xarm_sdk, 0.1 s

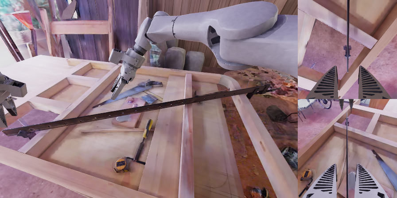R 550 205 242, -15 57 -81, 97 24 -2, 59. L 433 675 183, -8 28 -96, -97 -25 0, 64. Base. Camera 54 25 601, 78 0 -62, 0 -100 0
right.set_servo_cartesian([550.4, 205.5, 241.9, -178.7, -35.8, 102.9])
right.set_gripper_position(420)
left.set_servo_cartesian([432.8, 674.8, 183.3, 179.8, 17.1, -75.5])
left.set_gripper_position(453)
base.move(0.0, 0.0, 0.0)

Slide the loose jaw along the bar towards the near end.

finish()
